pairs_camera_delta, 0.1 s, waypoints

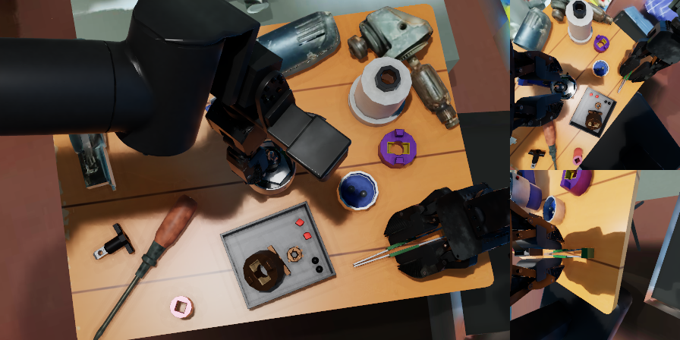R 197 105 997, -47 33 82, 33 93 -18, 15. L 19 -20 908, 18 33 93, -65 75 -14, 23. Camera 1016, 0 -19 -98

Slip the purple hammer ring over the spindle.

R: position x=+0 y=-4 z=-25 rotation rx=+1.9 ry=-0.1 rz=-2.1 grip=-15 | L: position x=-1 y=-8 z=-29 rotation rx=-0.1 ry=-0.2 rz=+0.0 grip=+1
